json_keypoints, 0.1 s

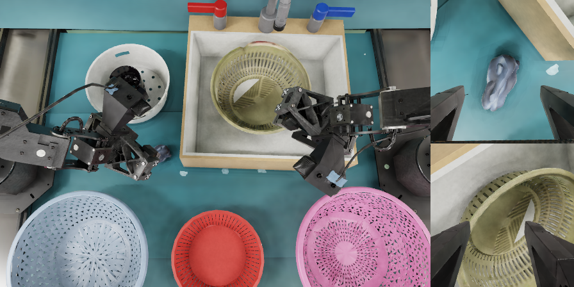R 56 -137 147, 19 43 -88, 38 80 47, 45. L 35 146 98, 29 -38 -88, -65 -75 12, 63. Camera -129 3 677, 28 0 -96, 0 -100 0
{"right": {"points": [32.9, -188.5, 252.6, 43.3, -162.8, 131.4, 68.2, -111.2, 161.9]}, "left": {"points": [0.4, 192.2, 203.3, 7.7, 114.8, 102.8, 61.6, 177.8, 93.0]}}

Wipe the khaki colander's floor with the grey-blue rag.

{"right": {"points": [43.1, -201.4, 240.2, 56.0, -181.2, 118.1, 84.8, -129.7, 147.4]}, "left": {"points": [-5.7, 196.9, 189.2, -0.7, 123.2, 85.7, 59.0, 182.3, 80.7]}}
